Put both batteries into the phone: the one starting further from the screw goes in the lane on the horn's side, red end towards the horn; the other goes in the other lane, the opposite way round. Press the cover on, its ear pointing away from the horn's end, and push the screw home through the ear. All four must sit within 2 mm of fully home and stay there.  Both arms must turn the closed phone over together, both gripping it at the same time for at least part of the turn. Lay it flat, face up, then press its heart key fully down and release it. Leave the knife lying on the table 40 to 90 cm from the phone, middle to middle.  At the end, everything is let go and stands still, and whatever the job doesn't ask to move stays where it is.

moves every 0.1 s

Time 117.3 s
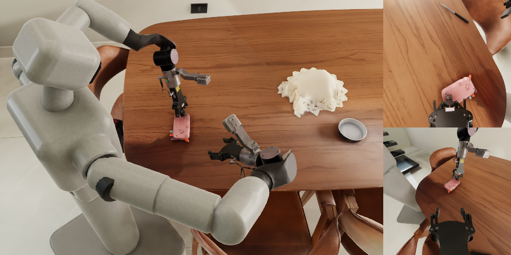C554 R522753415444557560573499569069e519675320 L491783474525590464462475411003e410677501

L501499499
hold
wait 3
L501499499500500500514
L500499499500500500505
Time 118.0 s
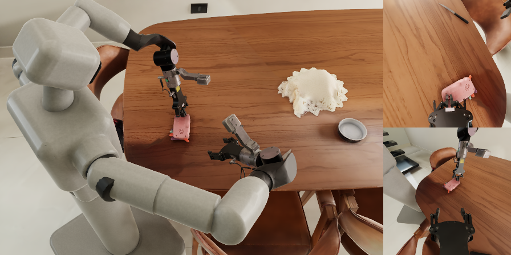C554 R522753415444557560573499569069e519675320 L492783474525590464462475411008e410677501

hold
hold
hold
hold
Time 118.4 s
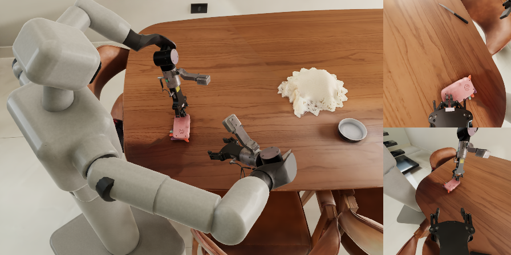C554 R522753415444557560573499569069e519675320 L492783473525590464461475411005e410677501

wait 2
L500499500
L500498501
L501496501
L500495501
